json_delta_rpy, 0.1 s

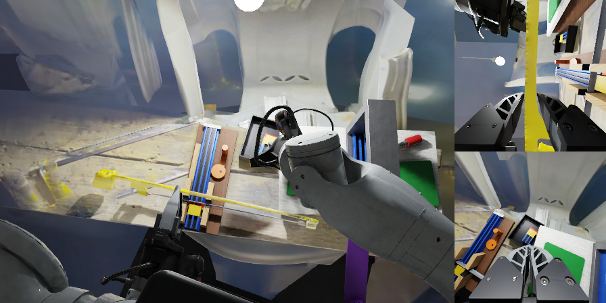R 375 20 132, 36 25 -90, 58 -82 0, 0. L 214 171 149, 99 14 -3, -3 -2 -100, 23. Camera 88 22 992, 27 10 -96, 35 -94 0

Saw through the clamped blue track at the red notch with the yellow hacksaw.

{"left": {"position": {"x": -1.7, "y": 15.4, "z": -0.4}, "grip": 0.00}}
